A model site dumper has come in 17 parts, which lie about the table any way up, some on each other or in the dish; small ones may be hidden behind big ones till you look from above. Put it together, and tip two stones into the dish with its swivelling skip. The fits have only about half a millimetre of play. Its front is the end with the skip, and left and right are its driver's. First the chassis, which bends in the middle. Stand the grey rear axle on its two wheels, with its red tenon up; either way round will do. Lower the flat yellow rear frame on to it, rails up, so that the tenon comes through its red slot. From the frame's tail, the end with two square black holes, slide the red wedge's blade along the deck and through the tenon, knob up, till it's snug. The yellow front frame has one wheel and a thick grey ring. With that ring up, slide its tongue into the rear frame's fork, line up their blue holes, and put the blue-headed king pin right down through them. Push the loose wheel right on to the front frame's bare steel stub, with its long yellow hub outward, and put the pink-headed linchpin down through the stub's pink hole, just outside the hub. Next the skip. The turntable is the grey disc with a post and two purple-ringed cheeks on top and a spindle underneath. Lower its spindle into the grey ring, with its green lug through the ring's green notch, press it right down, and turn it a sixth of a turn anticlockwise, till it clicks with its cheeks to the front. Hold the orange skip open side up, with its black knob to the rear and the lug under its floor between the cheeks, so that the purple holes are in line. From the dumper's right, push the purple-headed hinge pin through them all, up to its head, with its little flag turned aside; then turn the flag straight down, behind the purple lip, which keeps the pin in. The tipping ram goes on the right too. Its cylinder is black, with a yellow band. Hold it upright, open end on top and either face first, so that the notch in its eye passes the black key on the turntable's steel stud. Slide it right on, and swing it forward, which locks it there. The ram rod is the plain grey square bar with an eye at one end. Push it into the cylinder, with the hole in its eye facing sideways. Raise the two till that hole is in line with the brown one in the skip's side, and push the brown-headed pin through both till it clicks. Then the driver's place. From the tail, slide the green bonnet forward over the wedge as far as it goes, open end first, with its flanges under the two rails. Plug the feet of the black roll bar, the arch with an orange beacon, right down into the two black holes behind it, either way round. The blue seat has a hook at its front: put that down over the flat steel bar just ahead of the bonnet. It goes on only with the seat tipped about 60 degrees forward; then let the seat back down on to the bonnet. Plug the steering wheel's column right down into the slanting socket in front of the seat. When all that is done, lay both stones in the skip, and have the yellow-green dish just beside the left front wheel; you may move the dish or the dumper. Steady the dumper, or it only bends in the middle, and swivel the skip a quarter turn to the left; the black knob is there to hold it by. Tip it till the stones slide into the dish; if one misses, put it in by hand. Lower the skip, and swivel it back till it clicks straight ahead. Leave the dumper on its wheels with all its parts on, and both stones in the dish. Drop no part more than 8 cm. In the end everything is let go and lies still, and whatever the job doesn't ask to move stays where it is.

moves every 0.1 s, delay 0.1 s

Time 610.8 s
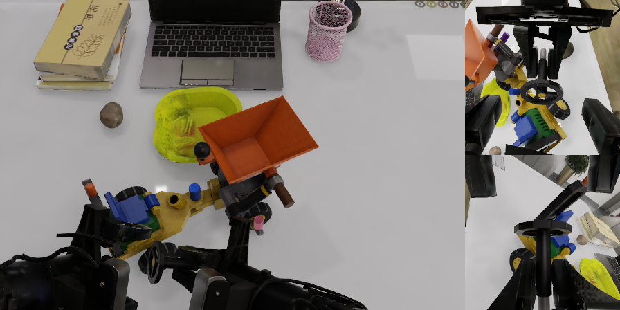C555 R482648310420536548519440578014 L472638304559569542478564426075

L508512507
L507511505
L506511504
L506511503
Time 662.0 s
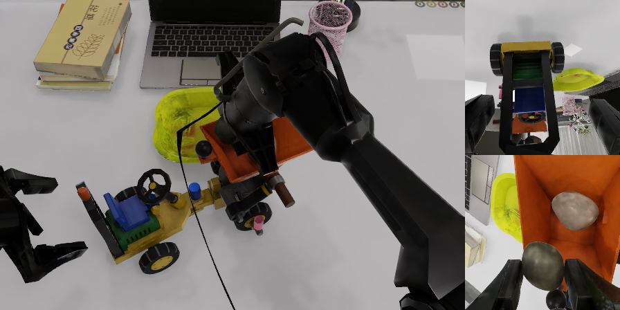C555 R501632353478589540535546418038 L444646326557570543450488586088

L519518496491502491500
L519518496491502491500
L518516495491502491500
L516514494491502492500
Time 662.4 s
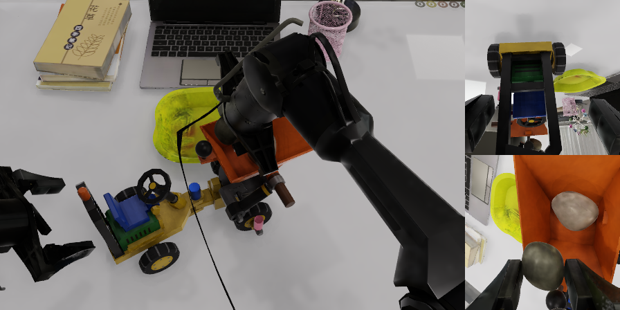C555 R501632353478589540535546418038 L446648327558569543450488586088

L515512493491502492500
L514512493491503492500
L514512492490503491500
L514512492490503491500
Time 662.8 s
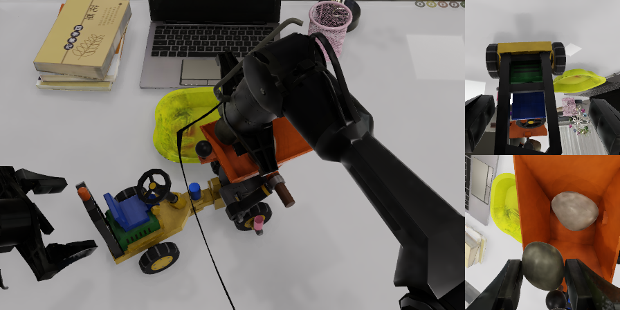C555 R501632353478589540535545418038 L447649327558569543450488586088

L513509492492503493500
L509504493495502495500
L506501496498502497500
L503500498
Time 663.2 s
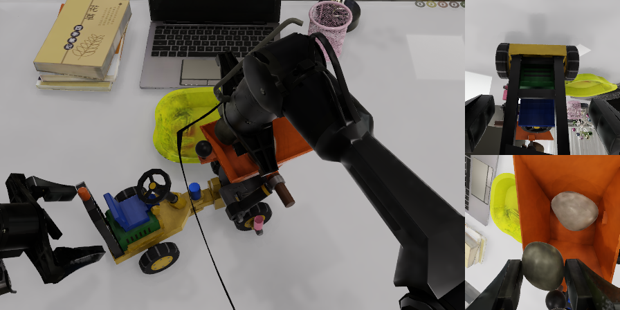C555 R501632353478589540535545418038 L449651326562568538451497587088

hold
hold
hold
hold
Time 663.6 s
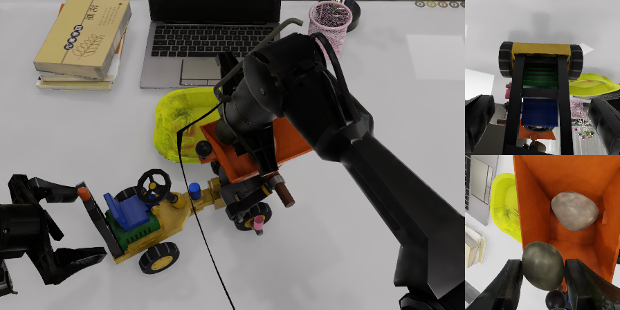C555 R501632353478589540535545418038 L450651326563568537452498587088

R500506500
R500511500
R500516500
R500515501
R500513501
R500509501
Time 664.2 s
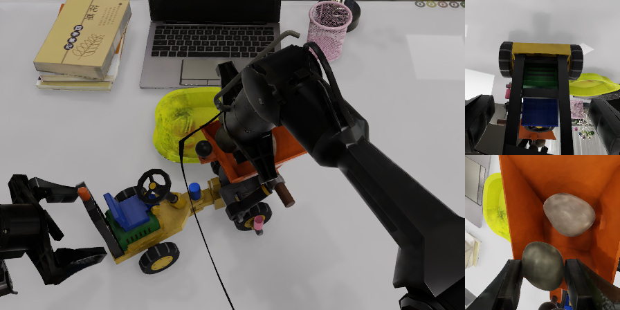C555 R501638352478590539535544418038 L450651326564568537452498587088

R500506501
R500504501
R500505501
R500507500
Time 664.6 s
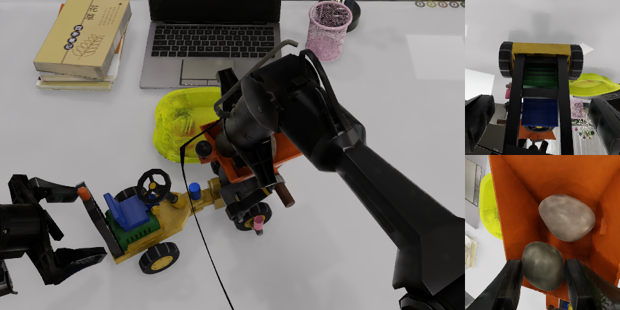C555 R501640352478590539536544418038 L450651326564568537452498587088

R500506500
R500503500
hold
hold
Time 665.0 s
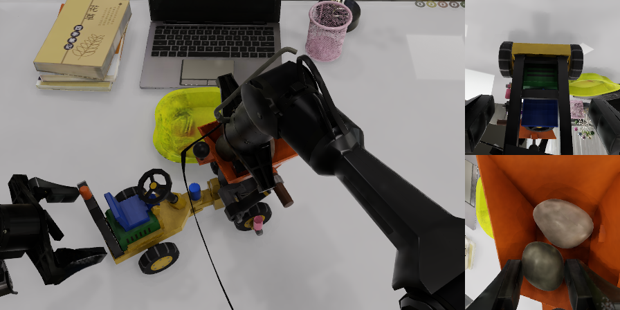C555 R501642352478590539536544418038 L450651326564568537452498587088

R500498500
R500497500
R500497500
R500498500
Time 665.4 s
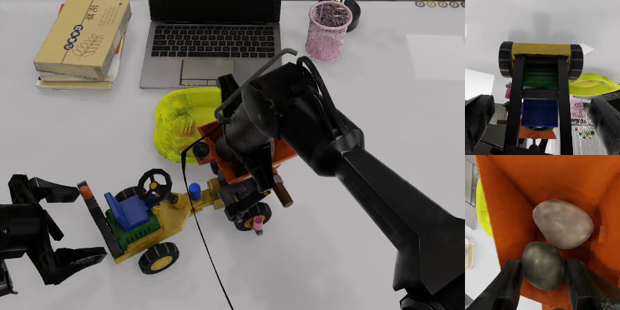C555 R501642352478589539535545418038 L450651326564568537452498587088

hold
hold
hold
R500500500501501500514
R500500500501501500510
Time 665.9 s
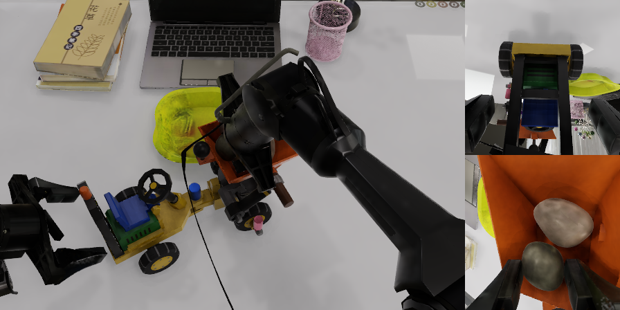C555 R501642352478589540535545418038 L450651326564568537452498587088

R500500500501500500508
hold
R501503500
R500502500
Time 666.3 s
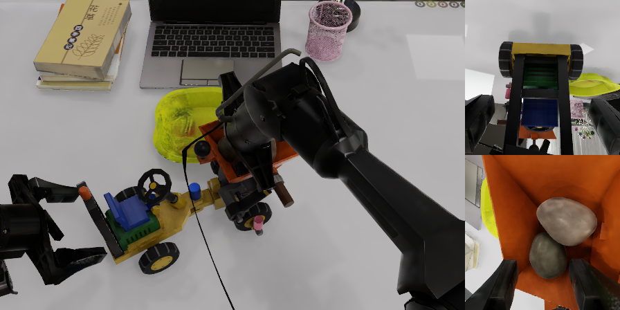C555 R501641353477588541533547418047 L450651326564568537452498587088

hold
hold
R501497498
R502493496
R505483491
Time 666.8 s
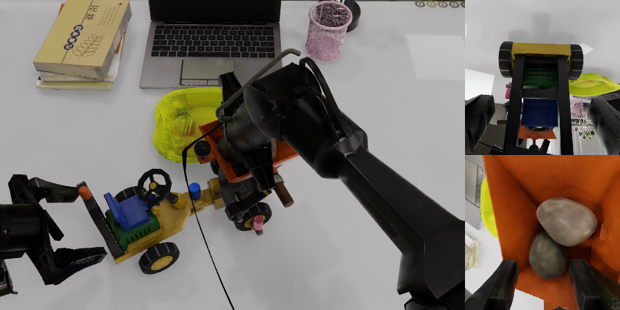C555 R501641353477588541534546418047 L450651326564568537452498587088

R508473487
R507471487
R506475490
R503485494
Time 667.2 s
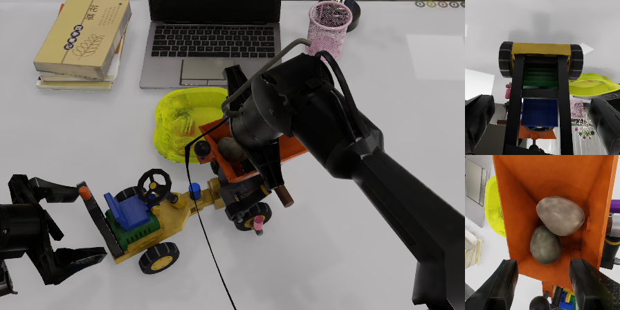C555 R503634350477588541534547418047 L450651326564568537452498587088

R502493496
R501497498
R500498499
R500498499
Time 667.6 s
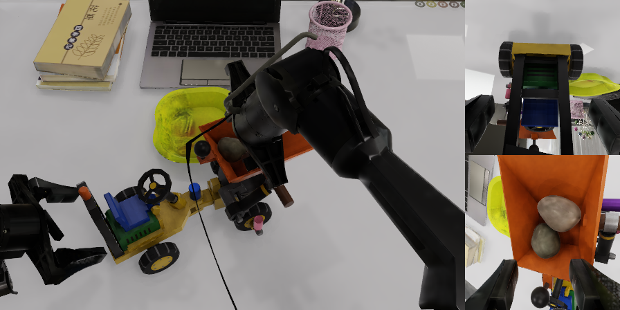C555 R503632349478588541534547418047 L450651326564568537452498587088

R500498499
hold
hold
hold
hold
